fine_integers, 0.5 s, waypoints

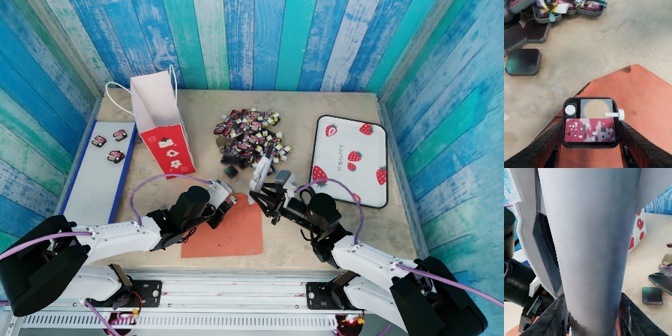R 244 -58 179, 50 86 -6, 83 -50 -23, 32. L 259 34 56, 56 -55 -62, -70 -71 -1, 40. Camera -45 -38 839, 47 -1 -88, 1 -100 2
24399,-5830,17928,-16916,-7207,-13853,3219,25948,3394,5576,23761,-9772,11571,4046

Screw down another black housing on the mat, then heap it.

21764,-8221,18334,-17060,-7580,-13285,0,33730,156,12941,24501,-6976,13471,3852
